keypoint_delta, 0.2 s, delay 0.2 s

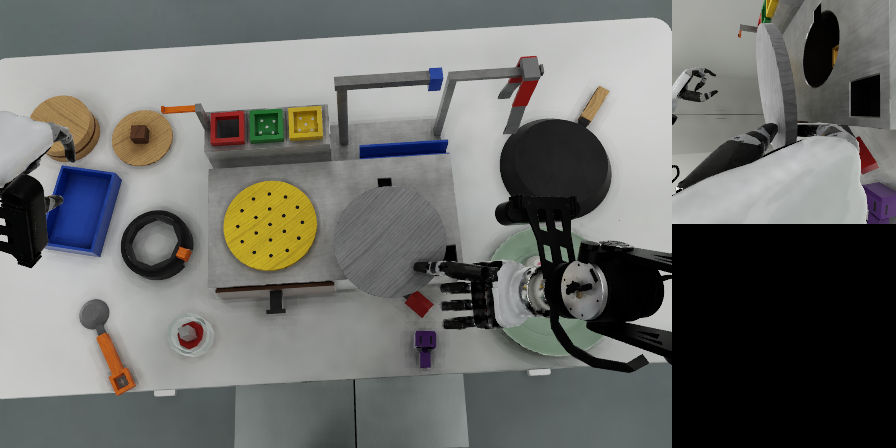R 79 750 179, -91 28 31, 30 95 2, 10, tips -1 130 191, -1 163 210, -15 120 159, -37 126 154, -58 132 150. L -332 650 264, 19 98 5, 22 -9 97, 41, tips 5 99 200, 7 173 213, 18 115 159, 40 119 155, 62 123 151. Camera 866, -3 95 30, 100 3 0

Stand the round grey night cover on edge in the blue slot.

R509457583507549464507521483i500500500 L500500500499501496501500504t500500500i500500500
